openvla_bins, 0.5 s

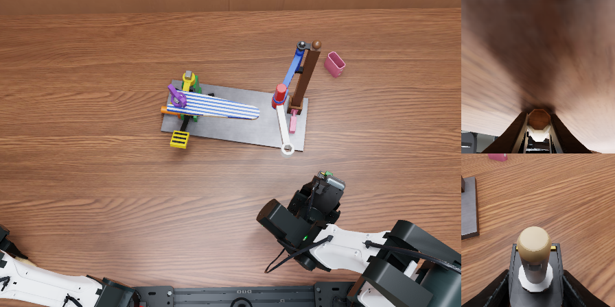R 211 77 904, 41 -58 70, 88 45 -14, 40. L -468 235 865, 43 51 74, 50 -82 28, 16. Camera 912, 0 -33 -95

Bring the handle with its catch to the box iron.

129 132 137 128 128 128 0 128 128 128 128 128 128 0
